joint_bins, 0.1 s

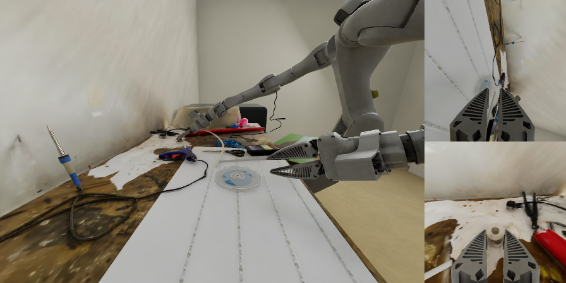R joints -10 -11 -82 -42 80 -13 -18, 826 -32 31, 79 19 -58, 23 -97 0, 49. L joints 146 7 -58 -116 -119 57 -17, 195 432 137, 90 -24 -38, 36 -10 93, 30. Camera 176 886 327, 39 -88 -28, -91 -41 -1

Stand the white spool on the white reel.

131 120 131 111 132 121 119 11 128 128 128 128 128 128 128 71
